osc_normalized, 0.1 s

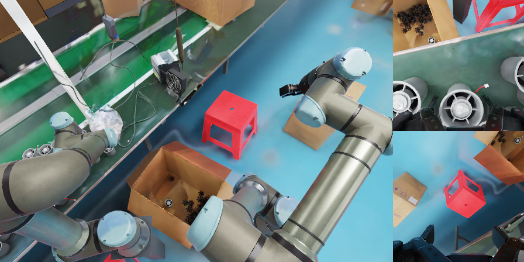R 372 -366 1150, 48 -3 -88, 1 100 -3, 88. L 375 515 771, -1 0 -100, -58 81 1, 67. Camera -157 32 1779, 54 -3 -84, -8 -100 -1

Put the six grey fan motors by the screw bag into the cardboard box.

[0.000, 0.000, 0.000, 0.000, 0.000, 0.000, -1.00, -0.001, -0.003, 0.003, 0.005, 0.000, -0.001, 0.20]
